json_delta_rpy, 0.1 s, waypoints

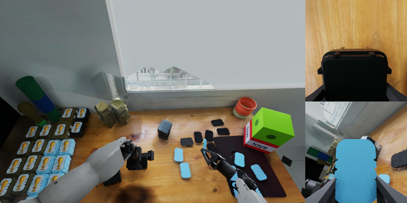R 464 -197 160, 78 61 -12, 26 -49 -83, 49. L 442 142 59, 0 -21 -98, -100 0 0, 62. Base. Camera 161 59 901, 65 0 -76, 0 -100 -1

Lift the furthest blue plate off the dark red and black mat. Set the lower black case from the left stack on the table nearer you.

{"right": {"position": {"x": -10.3, "y": 21.8, "z": 12.3}, "rotation": {"roll": 5.3, "pitch": -5.1, "yaw": 2.6}, "grip": 0.10}, "left": {"position": {"x": -21.1, "y": 3.6, "z": 0.7}, "rotation": {"roll": -0.1, "pitch": -0.3, "yaw": 7.6}, "grip": 0.24}, "base": {"forward": -0.1, "left": 0.0, "turn_left": 0.0}}
